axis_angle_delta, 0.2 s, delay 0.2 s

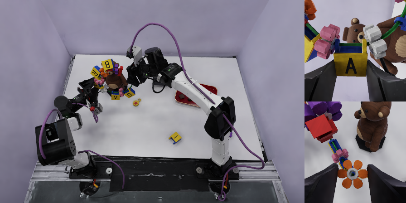R 376 108 261, 37 81 -46, 89 -45 -10, 44. L 370 283 220, 68 -73 7, -12 -20 -97, 43. Camera -172 12 949, 52 0 -86, -1 -100 0

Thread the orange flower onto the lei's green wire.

right position: -0.4 -0.2 -0.7; rotation: -0.20 0.87 0.45 1.6; gripper: 3.3
left position: -0.1 -0.2 0.1; rotation: -0.59 -0.30 -0.75 0.3; gripper: 0.0
